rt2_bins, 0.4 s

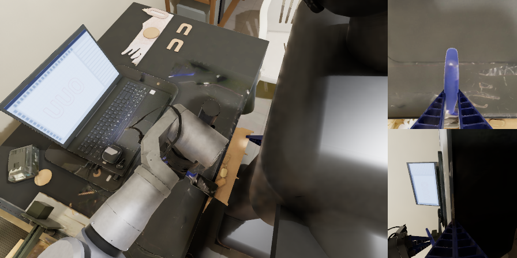R 49 -159 2, 99 -4 -12, -12 1 -99, 2. L 237 56 80, 21 -1 -98, -5 -100 0, 19. Camera 132 204 698, 15 -42 -90, -94 -35 0

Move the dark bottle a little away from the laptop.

0 128 128 128 128 128 128 255 153 155 158 129 157 128 255
